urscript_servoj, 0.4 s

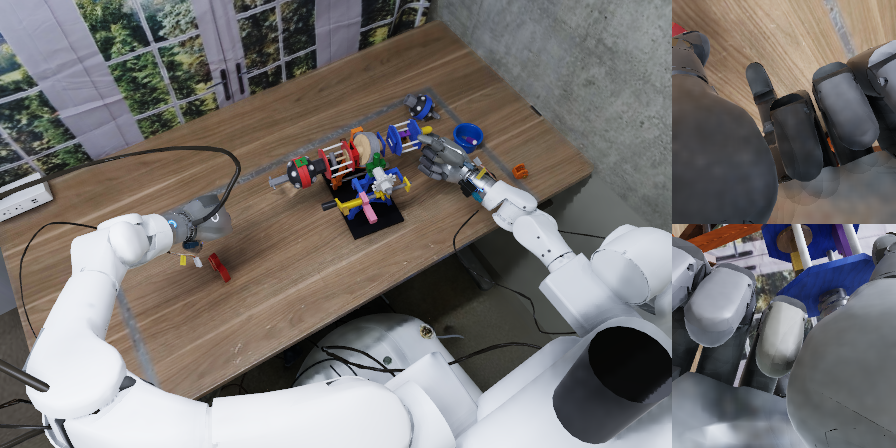R joints -80 -13 15 -108 46 -6 20, 507 -266 194, 50 78 37, -75 17 64, 67, tips -67 -116 238, -68 -200 238, -24 -130 145, -1 -129 144, 15 -131 138. L joints -55 63 133 -90 71 -32 29, 561 256 148, 48 20 -86, 32 -95 -5, 31, tips -56 148 222, -56 188 221, -26 152 124, -7 162 127, 13 158 114. Camera -15 290 1093, 42 -27 -87, -54 -84 0
servoj([-1.3993, -0.2300, 0.2553, -1.8807, 0.8031, -0.1110, 0.3414]) # right
rq_move(75) # right
set_thumb([-0.067, -0.116, 0.238]) # right
set_index([-0.068, -0.200, 0.238]) # right
set_middle([-0.024, -0.130, 0.145]) # right
set_ring([-0.001, -0.129, 0.144]) # right
set_little([0.015, -0.131, 0.138]) # right
servoj([-0.9514, 1.0992, 2.3237, -1.5763, 1.2416, -0.5499, 0.5123]) # left
rq_move(170) # left
set_thumb([-0.056, 0.148, 0.222]) # left
set_index([-0.056, 0.188, 0.221]) # left
set_middle([-0.026, 0.152, 0.124]) # left
set_ring([-0.007, 0.162, 0.127]) # left
set_little([0.013, 0.158, 0.114]) # left

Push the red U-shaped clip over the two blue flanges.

rq_move(188) # right
set_index([-0.067, -0.199, 0.238]) # right
set_little([0.015, -0.132, 0.138]) # right
servoj([-0.9121, 1.1079, 2.3445, -1.5433, 1.3570, -0.5100, 0.6848]) # left
rq_move(163) # left
set_thumb([-0.056, 0.149, 0.221]) # left
